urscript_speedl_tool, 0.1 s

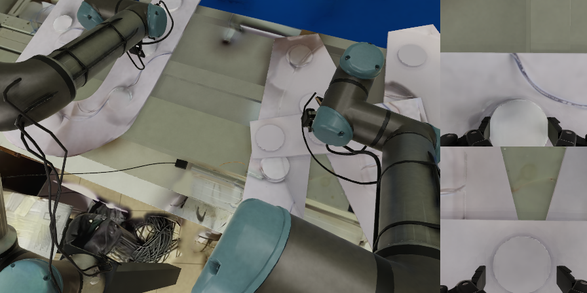R 221 817 361, 0 100 1, -100 0 -6, 87. L -336 855 709, 0 100 -1, -37 -1 -93, 72. Camera 870, -9 93 36, 100 9 0

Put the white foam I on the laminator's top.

speedl(in_tool([0.000, 0.002, 0.008, 0.00, 0.00, 0.00]), a=5) # right
rq_move(1) # right
speedl(in_tool([0.000, 0.000, 0.000, 0.00, 0.00, 0.00]), a=5) # left
rq_move(79) # left
